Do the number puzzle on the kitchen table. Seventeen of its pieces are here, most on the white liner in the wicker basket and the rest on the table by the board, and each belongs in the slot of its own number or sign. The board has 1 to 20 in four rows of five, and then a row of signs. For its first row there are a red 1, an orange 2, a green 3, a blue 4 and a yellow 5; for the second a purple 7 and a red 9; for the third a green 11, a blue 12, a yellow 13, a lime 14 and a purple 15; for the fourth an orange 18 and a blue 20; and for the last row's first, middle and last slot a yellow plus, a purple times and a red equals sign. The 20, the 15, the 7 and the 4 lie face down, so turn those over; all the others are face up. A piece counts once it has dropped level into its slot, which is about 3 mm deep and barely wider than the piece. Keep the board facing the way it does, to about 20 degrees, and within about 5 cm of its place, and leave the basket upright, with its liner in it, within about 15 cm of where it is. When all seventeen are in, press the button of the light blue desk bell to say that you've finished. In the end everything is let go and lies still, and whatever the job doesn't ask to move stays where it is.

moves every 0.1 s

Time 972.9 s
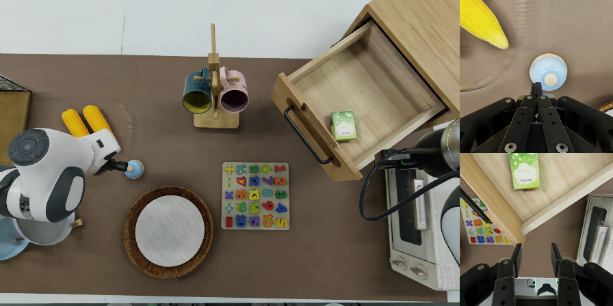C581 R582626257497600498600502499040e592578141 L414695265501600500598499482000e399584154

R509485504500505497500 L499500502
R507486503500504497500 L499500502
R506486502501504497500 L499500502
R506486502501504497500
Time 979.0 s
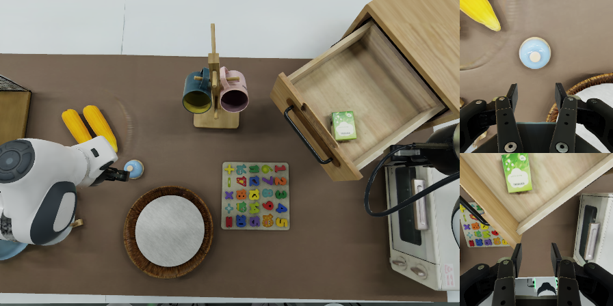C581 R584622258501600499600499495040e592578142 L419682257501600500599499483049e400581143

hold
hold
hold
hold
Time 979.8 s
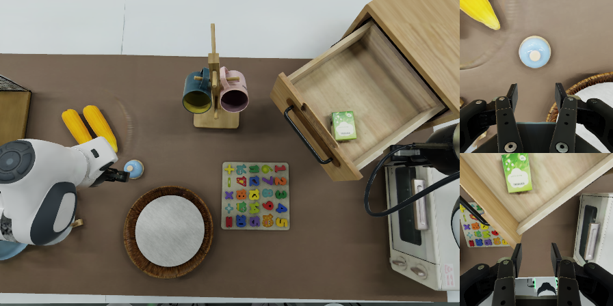C581 R584622258501600499600499495040e592578142 L419682257501600500599499483049e400581143

hold
L500500502
L500500502
L500500502
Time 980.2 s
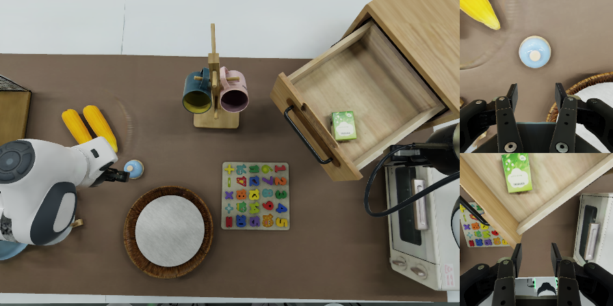C581 R584622258501600499600499495040e592578142 L419682257501600500599499483049e400581143

L500500502
L501500502
L501500502
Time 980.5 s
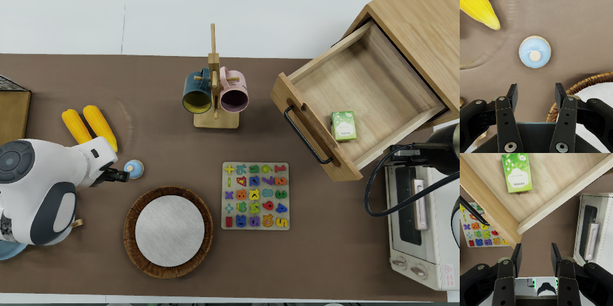C581 R584622258501600499600499495040e592578142 L419682257501600500599499483049e400581143

L501500502
L501500502
done
